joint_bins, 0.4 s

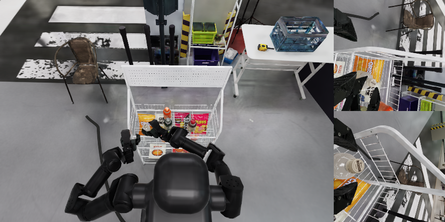R joints -43 -6 69 -77 -48 30 -12, 522 240 110, 53 69 -50, 79 -61 0, 66. L joints 28 52 15 -146 93 40 65, 399 312 208, 75 15 -64, 20 -98 0, 66. Camera -81 36 1362, 51 3 -86, 5 -100 -1

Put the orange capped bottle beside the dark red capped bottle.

128 124 126 117 123 135 122 180 128 128 128 128 128 128 128 180
